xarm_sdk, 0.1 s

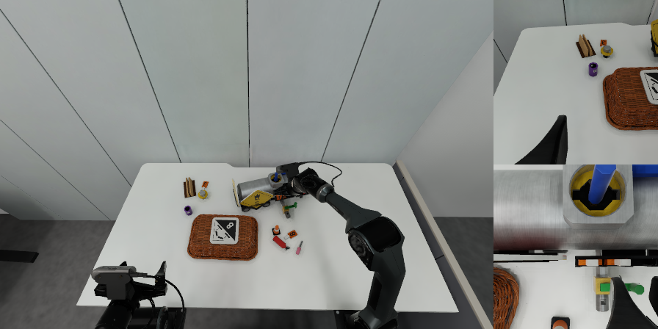R 443 -130 169, 41 11 -91, 26 -97 0, 24. L 110 316 311, 86 4 -52, 2 -100 -5, 100. Camera -60 24 955, 63 2 -77, 1 -100 -2
right.set_servo_cartesian([443.4, -129.6, 168.6, 179.9, -25.0, 15.1])
right.set_gripper_position(202)
left.set_servo_cartesian([110.3, 315.8, 311.4, -174.9, -58.8, -3.3])
left.set_gripper_position(850)

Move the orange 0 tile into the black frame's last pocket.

right.set_servo_cartesian([456.1, -127.4, 145.5, 179.6, -25.3, 15.3])
right.set_gripper_position(204)
left.set_servo_cartesian([110.3, 315.8, 311.4, -175.1, -58.8, -3.2])
